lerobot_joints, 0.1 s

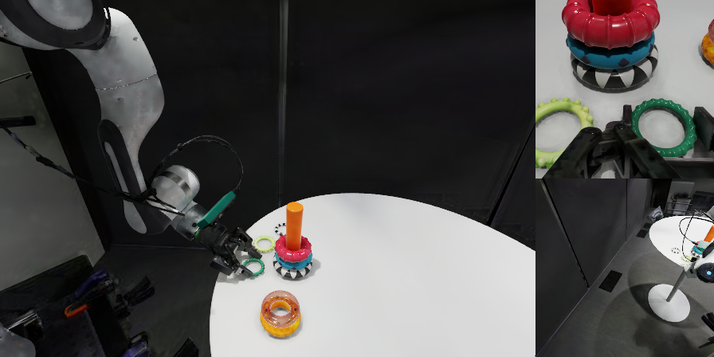R joints 12 38 -3 -131 -98 124 -11, 504 -96 15, 37 -79 -50, -91 -42 0, 59. Camera 186 -484 542, 61 63 -47, 72 -70 -1
{"j1.pos": 12.2, "j2.pos": 38.1, "j3.pos": -2.6, "j4.pos": -131.2, "j5.pos": -98.4, "j6.pos": 123.7, "j7.pos": -11.0, "grip.pos": 67}

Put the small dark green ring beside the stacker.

{"j1.pos": 11.7, "j2.pos": 37.9, "j3.pos": -2.5, "j4.pos": -131.3, "j5.pos": -98.4, "j6.pos": 124.1, "j7.pos": -11.4, "grip.pos": 90}
